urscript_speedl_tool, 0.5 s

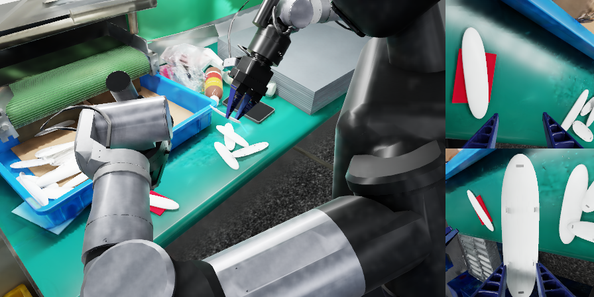R 25 487 696, -51 76 -39, 66 64 39, 29. L -139 522 532, -4 84 53, 25 -51 83, 44. Camera 625, 0 65 76, 100 0 0

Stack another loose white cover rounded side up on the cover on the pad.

speedl(in_tool([-0.030, -0.117, 0.054, 0.41, -0.28, -0.21]), a=5) # right
rq_move(210) # right
speedl(in_tool([-0.011, 0.037, -0.027, -0.69, -0.02, -0.14]), a=5) # left
rq_move(146) # left
